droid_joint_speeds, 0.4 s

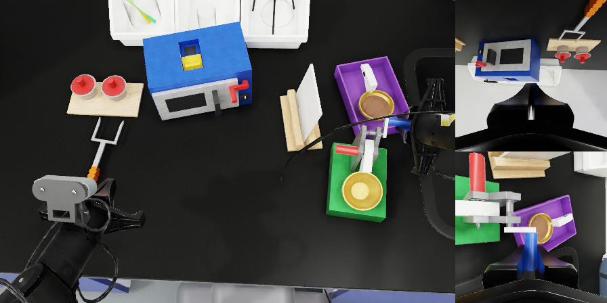R joints -4 88 -59 25 36 71, 383 -273 138, 55 20 -81, 84 -9 54, 15. L joints -43 38 -30 45 46 -61, 221 246 199, 84 -8 -54, 7 100 -5, 0. Camera 0 3 845, 41 7 -91, 5 -100 -5

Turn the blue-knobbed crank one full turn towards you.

[0.00, -0.21, 0.13, -0.04, 0.07, 0.05, 0.87, -0.07, -0.04, 0.00, 0.03, 0.08, -0.08, 1.00]
